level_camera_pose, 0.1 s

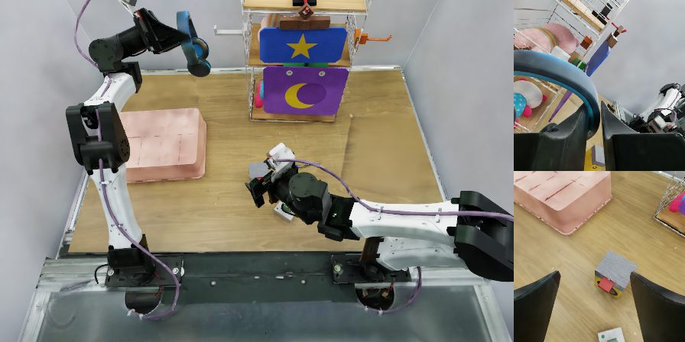R -7 692 376, -64 20 74, 76 -1 65, 80. L -194 494 668, 93 -26 25, 2 -64 -76, 12. Camera 861, -2 87 49, 100 2 0
R498673344436520574576499565080 L452623417593474525502436424012

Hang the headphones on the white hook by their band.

R501679343452522585587501549080 L459629424593477528509439421000
